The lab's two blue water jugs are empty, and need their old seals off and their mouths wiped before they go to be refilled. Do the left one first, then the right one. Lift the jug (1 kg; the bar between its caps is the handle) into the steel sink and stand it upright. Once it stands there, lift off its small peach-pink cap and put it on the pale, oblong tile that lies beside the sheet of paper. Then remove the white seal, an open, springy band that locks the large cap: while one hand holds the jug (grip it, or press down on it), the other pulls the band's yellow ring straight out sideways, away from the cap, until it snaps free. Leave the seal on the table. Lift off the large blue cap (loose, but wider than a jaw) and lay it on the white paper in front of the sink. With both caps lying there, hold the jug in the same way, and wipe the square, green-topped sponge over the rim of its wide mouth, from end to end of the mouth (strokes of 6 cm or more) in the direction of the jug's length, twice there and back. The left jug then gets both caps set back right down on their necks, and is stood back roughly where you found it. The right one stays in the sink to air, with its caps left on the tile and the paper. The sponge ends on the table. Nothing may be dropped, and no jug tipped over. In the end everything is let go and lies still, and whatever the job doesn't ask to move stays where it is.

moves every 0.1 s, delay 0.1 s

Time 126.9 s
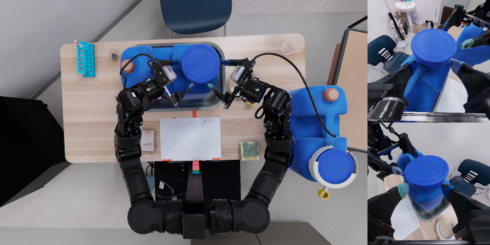C593 R518697285417536542549510587074e572707220 L498696287578543546551498414075e445707221

R492504496501497504500 L506504495500503501500e494497499
R491506496501497504500 L505506495500503501500
R491507496501498503500 L505506496500503500500
R491506496501497502500 L505505496501503499500
R491504496501497501500 L504506496
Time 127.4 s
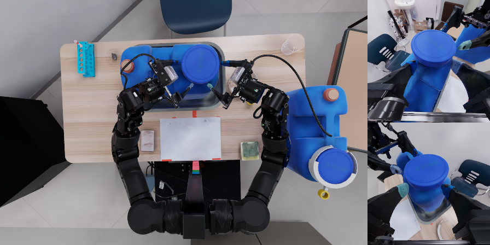C593 R518700286416534543549512587074e571711219 L498698287577545546551500414075e444706221

R491504496501497501500 L505507495
R492505496501497501500 L505508495
R492506495500497501500 L506508496
R492506495500497501500 L506505496
R492505495500497500500 L506502495
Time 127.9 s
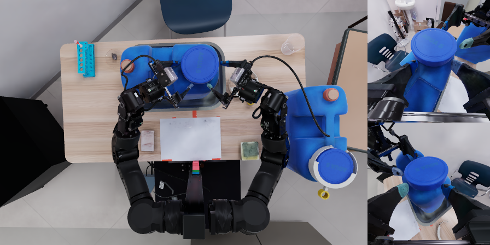C593 R517701286416532543549511587074e570712219 L497700288577544546551500414075e443708220

R492505495499497500500 L506501495
R492505495499497499500 L506502495
R492505495499497499500 L506502495499503500500
R492505495499497500500 L506502495499503500500
R492505495499497500500 L506501496
R492505495499497500500 L506501496
R492505495499497499500 L506501496
R492505495499497499500 L506501496
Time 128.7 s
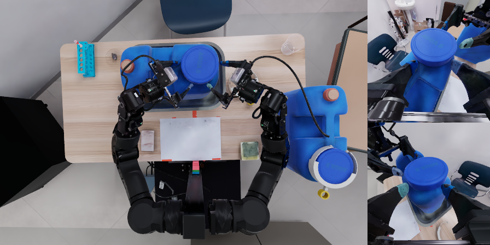C593 R517701286415531543549511587074e571712219 L497700287577544546551500414075e443708220

R492505495499497500500 L506501496
R492505495499497500500 L506501496
R492505495499497499500 L506501496
R504499494499497498500 L494500495500502499500
R515494494499497496500 L482498494501503498500
R515480498500498491500 L472493495503501496500
R511467504500501488500 L465488498505497494500
R506470504501501492500 L470491501504495496500
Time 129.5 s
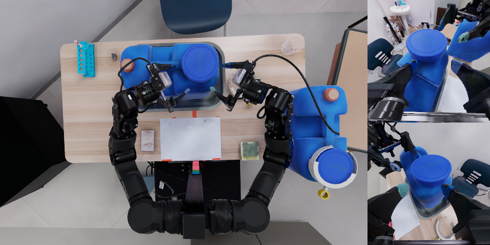C593 R521695284417540538545507589074e571707221 L493697283583536542545501410075e440709218

R491486511500501494500 L482498503501496500500
R477501517499501494500 L490502504500497502500
R473501517499501495500 L491502505500496502500
R478504517500502496500 L491502505500496502500
R480510517499502496500 L490502505499496502500
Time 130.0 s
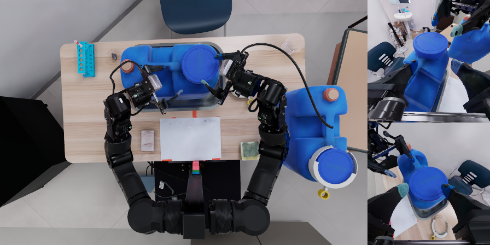C593 R511692290420546539545503589074e565700227 L490696283584533543545502411075e438709216

R488518510499501497500 L490503505499496502500
R498520505 L492502504500497501500
R506503502 L495501503
R507484500 L497500501
R520485494 L498501501
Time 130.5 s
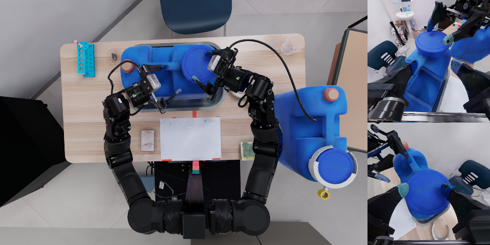C593 R506695291421548538545503589074e561700228 L489696283582535545547502412075e437709216

R531489488
R532498490500503499500
R527503490500502500500
R524503489
R526505491500502500500e522505486
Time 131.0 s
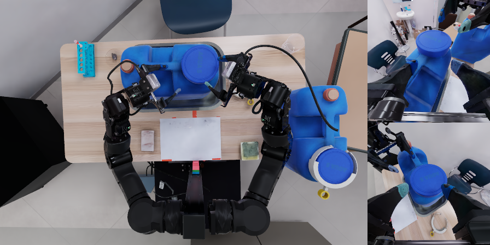C593 R517691286421548538545503589074e568699226 L488696284582535545548502412075e437709216

R520503493e518503488
R514508497502502502500
R509511499503501504500
R509513500502501503500
R510509501502502502500
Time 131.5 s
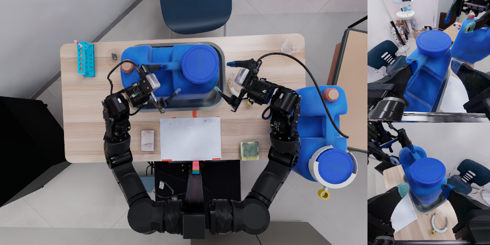C593 R523694283418542539544504590074e574703221 L488696284582535545548502412075e437709216

R508508501502502502500
R508509501502502502500
R508508500502502503500
R508507500
R506505501
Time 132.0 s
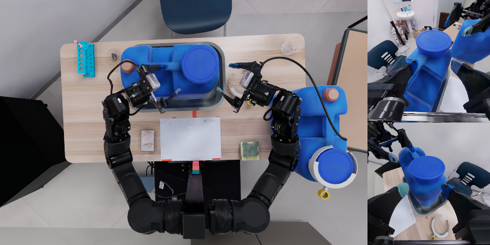C593 R525698283416536541545504589074e576707217 L488696284582535545548502412075e437709216

R504502502
R504501502
R504501502
R504501502
R504501502
R503500501
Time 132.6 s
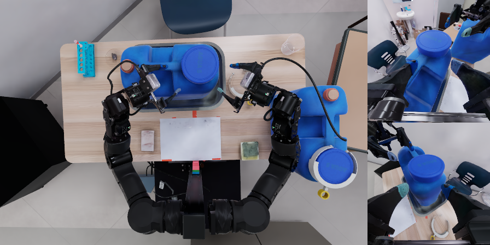C593 R525698283416536541545503589074e576708217 L488696284582535545548502412075e437709216

R503500500
R502501500
hold
hold
hold
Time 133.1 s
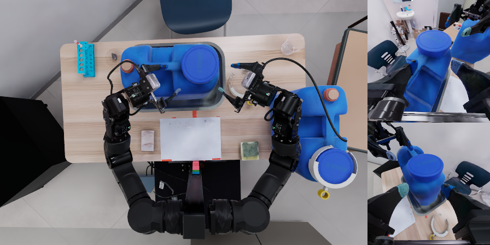C593 R526698283417536542546503589074e577708217 L488696284582535545548502412075e437709216

hold
R509493506504506497464 L499496497505498506494
R518485511507513494464 L498492494511495511494
R519482513509516493477 L498490491515495513488
R515483513510516493495 L498492491515496513488
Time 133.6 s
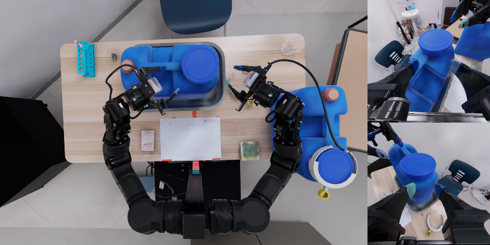C593 R532696287427539556559493581039e578708216 L487695283574539554551519416066e435709214

R510488512511516493500 L496495492515496513488
R507491512510516493500 L496496492515496513488e485497490
R504498509509515493500 L496498492514496513488e484496488
R503501508509515493500 L496500492514496514488
R500507504508514493500 L497500491515497514490
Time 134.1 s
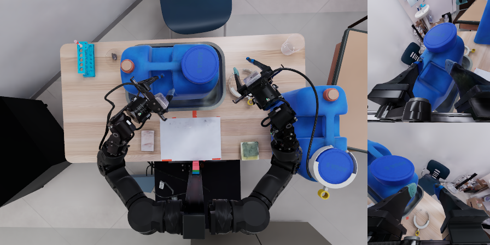C593 R537691293451534580577473558038e578708215 L484693280561539569551548428046e430709210

R499508502508514493500 L496501491514497514494
R500511498508515492500 L495502492514497514500e486495487
R500513494508515492500 L495502492514497514500e484493485
R501515490507514492500 L494505492513497514500
R502517487506514492500 L496505492513498513500
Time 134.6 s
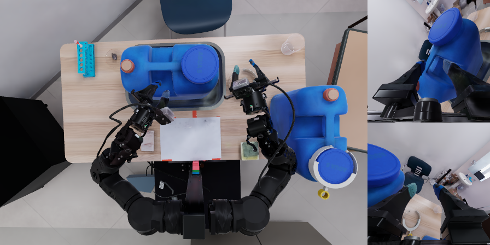C593 R541695293482525595585455528038e577713212 L480693277546533583540575448039e425709204

R505518483505515491500 L494507493513497514500
R506519480504515491500 L494508494513497514500
R509520478503515491500 L494510496513497514500e490496485
R511520477502515491500 L494513498513497514500e490496485
R514520475500515490500 L493516499512497514500
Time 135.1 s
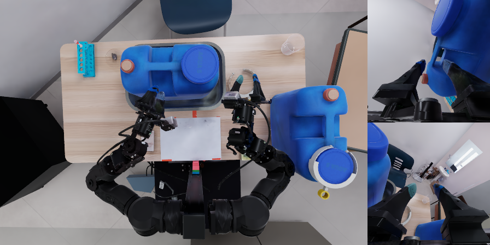C593 R547704283518514597579438495038e577719207 L474696276530519593519595474039e421709196

R516519475500515490500 L493518500512497513500
R519518475499515489500 L492519502512497514500
R522518475497515489500e493518480 L492521504511497514500
R513511484498508494500e490519483 L494515503506498508500
R514512484496509495500 L498509501
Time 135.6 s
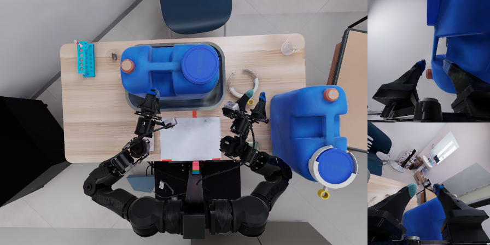C593 R556711272543509590563426478038e577723201 L471702277523506597499600494039e419709191

R522510480496513491500
R515509486496509494500
R517509485495509494500
R523506480495512492500e487517476
R517508485495509495500
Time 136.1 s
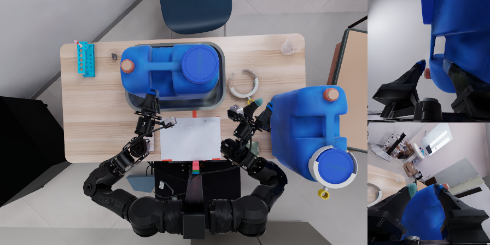C593 R567714263562506578545416471038e574729193 L470703277522506597498600494039e419709190

R518507485494509495500
R524504480492512493500e489510481
R518505484493509495500
R518503484493508496500
R524500480491511494500e488507485
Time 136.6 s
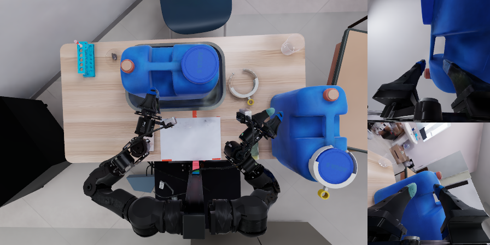C593 R576715256573507568533409474038e570733185 L470703277522506597498600494039e419709190

R518500484494509496500e484509487
R517501484492509497500
R522499479489512495500
R516498484493509496500e487506492
R514499486494507497500
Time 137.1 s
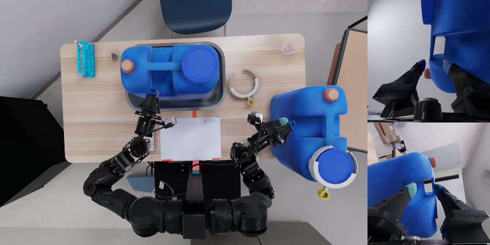C593 R587713246585507551518403483038e565736180 L470703277522506597498600494039e419709190

R515499485492508497500
R517497483492509497500e488504495
R509498490496505498500e483506496
R507501492497504500500
R507501492496504499500
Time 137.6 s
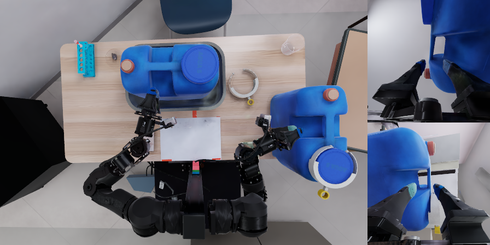C593 R592712240591508541512401492038e560738178 L470703277522506597498600494039e419709190

R508499492496504499500
R506499493496504499500e483504499
R506499494497504499500e479505499
R505502495497503501500
R505500495497503499500
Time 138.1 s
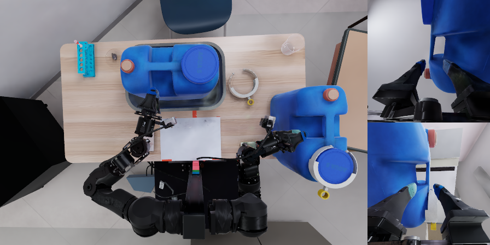C593 R595711237593508535510401496038e556739177 L470703277522506597498600494039e419709190

R505499495498503499500
R503500497
R501501498
Re494501499
Re494501500
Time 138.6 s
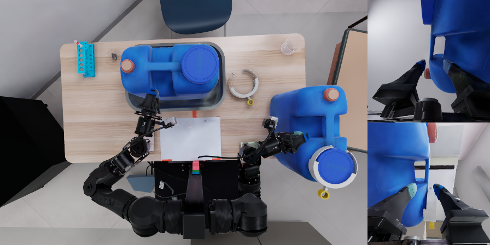C593 R597710235595507532508400498038e555739177 L470703277522506597498600494039e419709191

hold
hold
hold
L505502512
L510503523
L509501518
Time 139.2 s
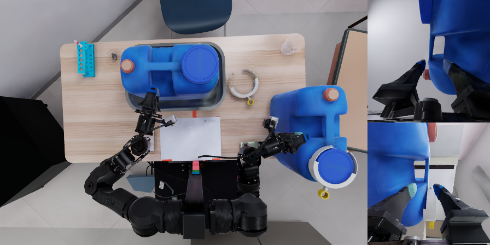C593 R597711235595507532508400499038e555739177 L472704282522507597498600494039e420711193

L505500516
L505500517
L505501517
L504500513
L503500511
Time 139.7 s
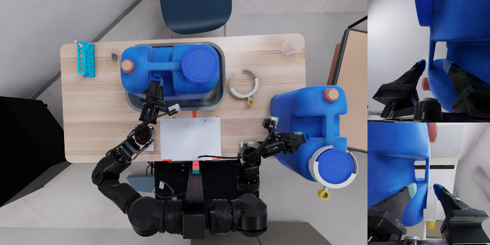C593 R597711235594508532508400499038e554739177 L473705289522506597498600494039e425713199

L504500509
L503500508
L503500507
L503501507
L504500508
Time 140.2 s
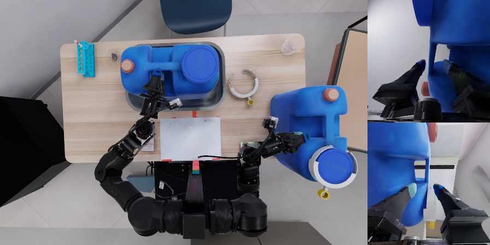C593 R597711235594507532508400499038e554739177 L474705293522506597498600494039e427714202

L503500505
L501500502
hold
hold
hold
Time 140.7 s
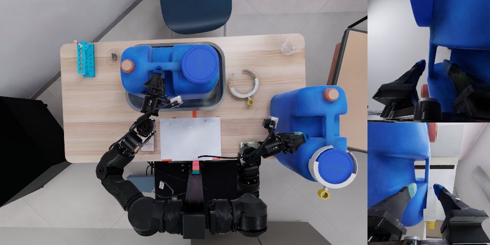C593 R597711235594507532508400499038e554739177 L475705295522506597498600494039e428714203

L501500500500500500462
L501500500500500500462
L501500500500500500475
L501498500500500499484
L501498500500500499484
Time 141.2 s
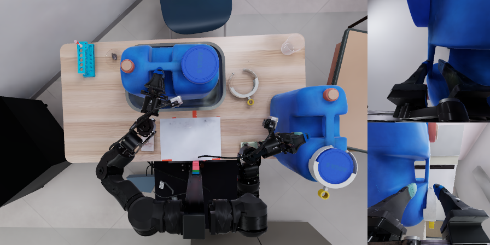C593 R597711235594507532508400499038e554739177 L475706295522507597497600493017e428714204

L501498500500500499484
L501492500502500499490
L500484500504500499490
L500469500504500499490
L500453499504499499490
L501437499506499498490
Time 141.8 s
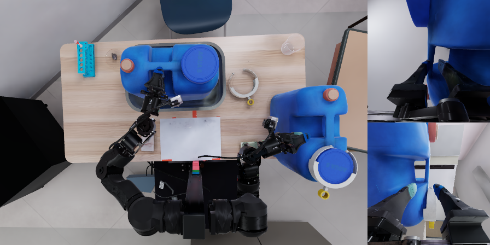C593 R597711235594507532508400499038e554739177 L475704294521514597495599486017e429712206

L501424499511498497490
L499417499513497496490
L498420498512497496490
L498424498511497496490
L496426499510497496490e504466517
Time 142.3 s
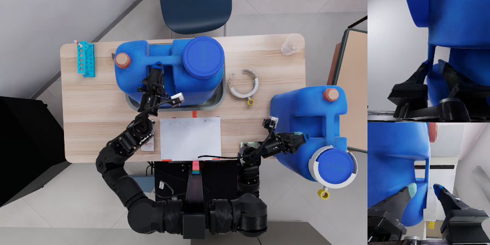C593 R597711235594507532508400499038e554739177 L477682295520513597494599488016e431704213

L495426498510497497490e502461515
L494426497510496498490
L491445498509495498490
L492464497508497496490
L494478497507498496490
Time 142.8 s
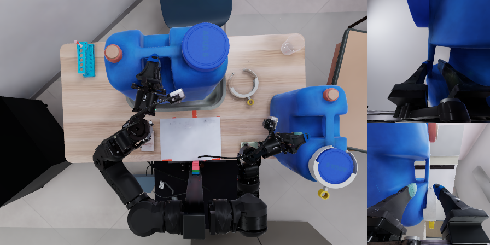C593 R597711235594507532508400499038e554739177 L477663295518510598494599491016e434693219

L495481497506498497490
L494479497507498497490
L494478497507498497490
L495480497507498497490
L496487498505499498490
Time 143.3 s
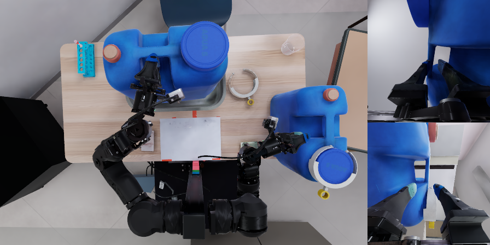C593 R597711235594507532508400499038e554739177 L476660294517506598496600495016e434693219

L498495499
hold
hold
hold
L485498496500494500490
L469497493500488500490
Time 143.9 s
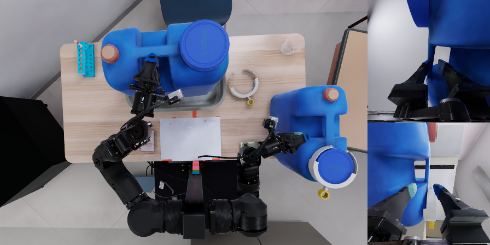C593 R597711235594507532508400499038e554739177 L476658294516504599497600496016e433692218

L461497492500486500490
L460498493500485500490e482491487
L463500492499486500490e482489486
L468498492500488501490
L465496491501486501490
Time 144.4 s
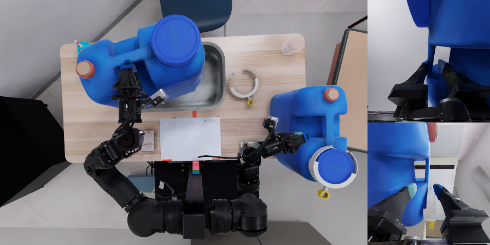C593 R597711235594507532508400499038e554739177 L457657289492505600499600495016e427690213

L462496491500485501490
L464497492500486501490e487489486
L464497491500486502490e486488485
L462498490500485502490
L463498491500486502490
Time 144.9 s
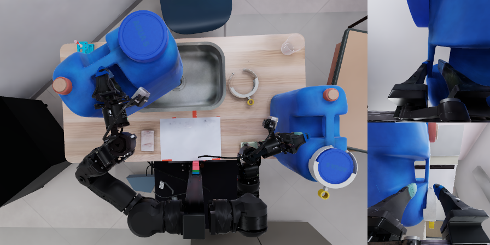C593 R597711235594507532508400499038e554739177 L440655284468504595501600496016e422686208

L462499490500486502490
L462499489499485502490e490492486
L462498489499485502490e491490486
L461498488499485503490
L461499487500485502490
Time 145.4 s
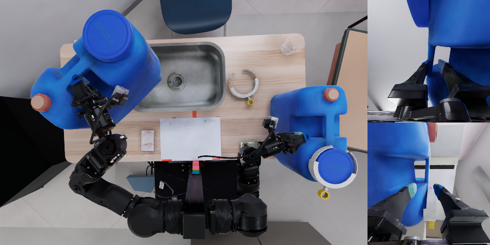C593 R597711235594507532508400499038e554739177 L424655279450504586502600496016e419684203

L462501487500485502490
L462502486499485503490
L461505486498485503490e493496486
L463507487498485503490e493496486
L464508485498486502490
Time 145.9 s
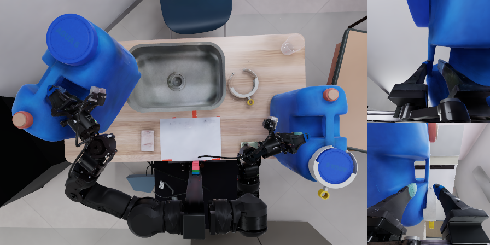C593 R597711235594507532508400499038e554739177 L406656271430504571503600497016e415684197

L464508483499486503490
L466508483499487503490
L467513482497487503490
L468517482496488502490
L471517483497490503490
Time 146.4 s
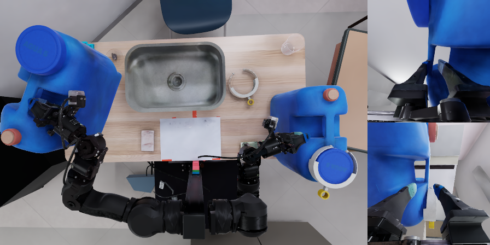C593 R597711235594507532508400499038e554739177 L390660262417504556504600499016e413685189

L472517481497490503490
L473519478497490503490
L476520479496492503490
L478522479496493504490
L479522478496493504490
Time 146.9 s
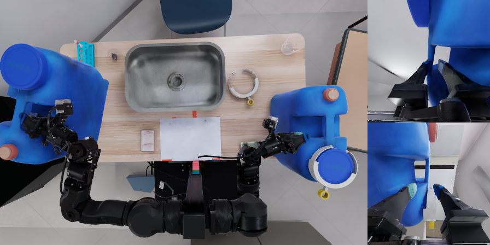C593 R597711235594507532508400499038e554739177 L379668253411504545505600500016e411686181

L480522479496493503490
L481524479496494503490
L482525478496495504490
L483524478496496504490
L483526478495496504490
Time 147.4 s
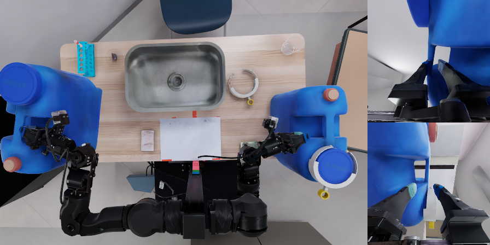C593 R597711235594507532508400499038e554739177 L371681241407504537505600500016e411686169

L484528478496496503490
L486527480495497503490
L487529481495498503490e504481488
L487530481496499504490e503478491
L488527483496499504490
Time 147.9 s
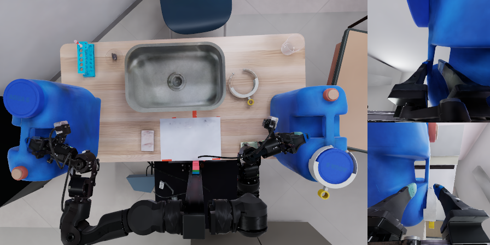C593 R597711235594507532508400499038e554739177 L365695232406505534505600501016e413682162

L490528487495499503490
L491525489495499503490
L492520492496499504490
L494511495496500504490e500491507
L495509496497500503490e500491508
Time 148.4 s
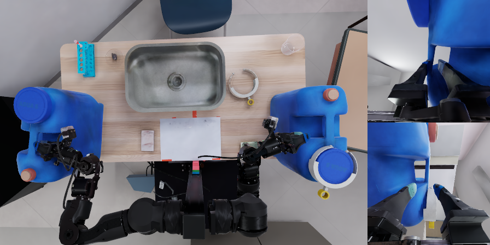C593 R597711235594507532508400499038e554739177 L364707229406506534506600499016e413679163

L494509496497499503490
L494509496496499503490
L494507496496499503490
L494504495497499504490
L493503495497499503490
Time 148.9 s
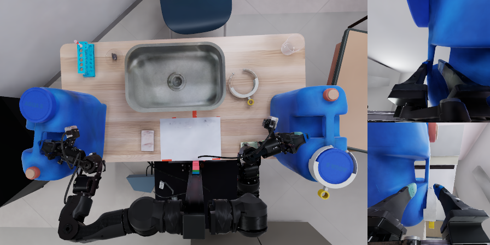C593 R597711235594507532508400499038e554739177 L364711229406506534506600499016e412679166

L493506494497499502490
L494509494496499501490
L495511494496498500490e500496506
L495511494495498500490e500496506
L495510493495498500490
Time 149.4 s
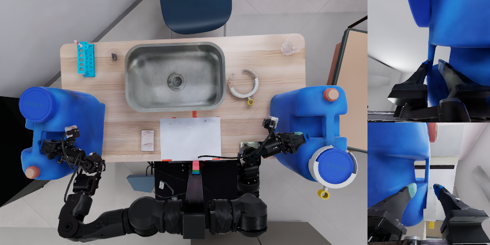C593 R597711235594507532508400499038e554739177 L364712230407504536504600500016e412679167

L494510492495497500490
L494510491495497499490
L494510491495497499490
L494510491495497499490
L495508491496497499490
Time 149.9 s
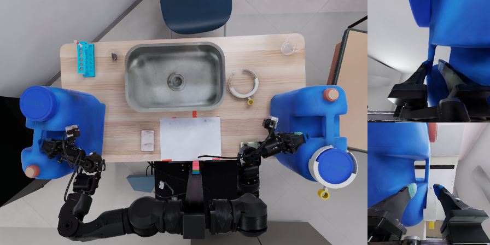C593 R597711235594507532508400499038e554739177 L364712230407503536504600500016e412678167

L496507492496497499490
L497506494497498499490
L498505495497498499490
L499505496497499499490
L499504497
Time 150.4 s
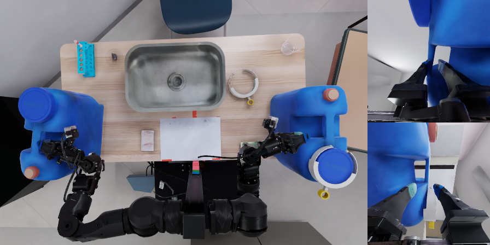C593 R597711235594507532508400499038e554739177 L363712229406504535503600499016e412678167

L500504498
L501504499
L501504499
L501503499
L501503499
L500504499
L500503500
L500503499
L500502499
L500502499
L499502499
L499502499
L500502499
L499502499
L499502499
L499502499
L500502499
L500502499500499500527
L500502499500499500527
L501500502500501501521
